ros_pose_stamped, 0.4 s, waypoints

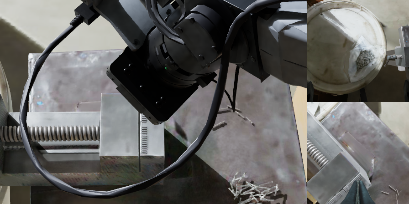R 332 4 123, 27 30 -92, 76 -66 1, 1. L 273 347 310, 49 -2 -87, -2 -100 1, 98. Camera -2 -1 707, 47 -1 -88, 0 -100 1
right_pose: {position: {x: 0.3317, y: 0.0040, z: 0.1231}, orientation: {x: -0.890, y: -0.407, z: -0.188, w: 0.081}}
right_gripper: {position: 0.0012}
left_pose: {position: {x: 0.2734, y: 0.3475, z: 0.3101}, orientation: {x: 0.968, y: -0.010, z: 0.252, w: 0.010}}
left_gripper: {position: 0.0982}

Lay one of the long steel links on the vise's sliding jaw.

right_pose: {position: {x: 0.3297, y: 0.0380, z: 0.1163}, orientation: {x: -0.863, y: -0.456, z: -0.195, w: 0.101}}
right_gripper: {position: 0.0000}
left_pose: {position: {x: 0.2734, y: 0.3475, z: 0.3102}, orientation: {x: 0.968, y: -0.010, z: 0.252, w: 0.010}}
